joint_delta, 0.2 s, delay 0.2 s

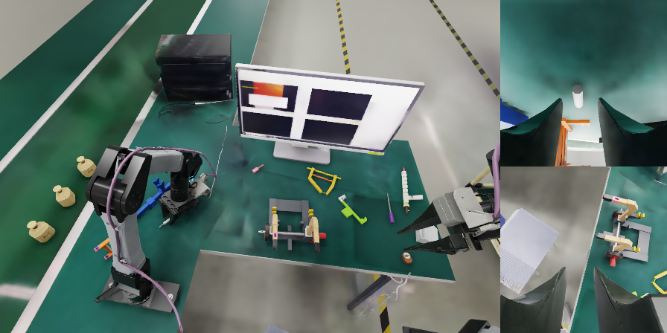R joints 45 73 102 -77 -45 -50, 109 -167 382, -17 83 -53, 94 30 17, 27. L joints -8 110 63 -57 -7 27, 239 422 17, -21 15 -97, -59 -81 0, 35. Camera -141 80 869, 60 11 -79, 18 -98 0

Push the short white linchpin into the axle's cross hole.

R500500500500500500499 L506497490507501508501
